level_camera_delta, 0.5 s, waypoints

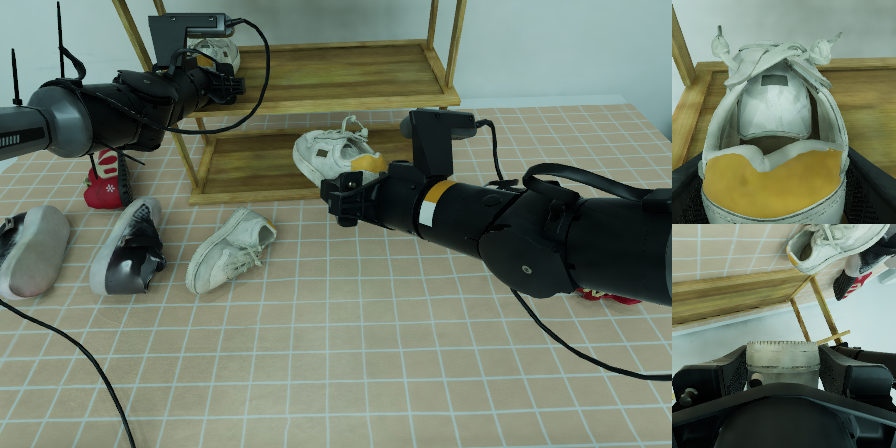R 13 303 338, -56 42 71, -83 -35 -44, 60. L -203 280 571, 1 32 95, 100 2 -2, 60. Camera 496, -2 73 68, 100 2 0

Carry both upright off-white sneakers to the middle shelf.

R476437527513516474460 L498508505497499500516
